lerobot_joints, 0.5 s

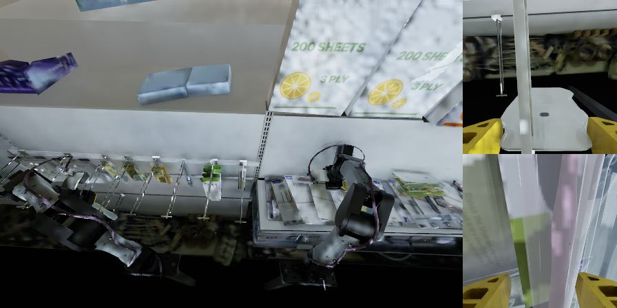R joints -20 104 77 -46 4 -110, 371 -457 104, 25 -17 -95, 97 1 25, 45. L joints 64 99 89 -72 19 65, 196 597 176, 34 -3 -94, -3 -100 2, 58. Camera -99 -8 882, 62 2 -79, 5 -100 1
{"right_j1.pos": -19.7, "right_j2.pos": 103.8, "right_j3.pos": 77.3, "right_j4.pos": -46.5, "right_j5.pos": 4.2, "right_j6.pos": -109.6, "right_grip.pos": 48, "left_j1.pos": 64.4, "left_j2.pos": 99.5, "left_j3.pos": 88.6, "left_j4.pos": -72.0, "left_j5.pos": 19.1, "left_j6.pos": 65.1, "left_grip.pos": 62}

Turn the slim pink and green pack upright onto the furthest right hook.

{"right_j1.pos": -19.9, "right_j2.pos": 103.9, "right_j3.pos": 76.7, "right_j4.pos": -46.0, "right_j5.pos": 3.5, "right_j6.pos": -109.3, "right_grip.pos": 49, "left_j1.pos": 54.3, "left_j2.pos": 107.3, "left_j3.pos": 96.6, "left_j4.pos": -67.3, "left_j5.pos": 17.4, "left_j6.pos": 52.4, "left_grip.pos": 48}
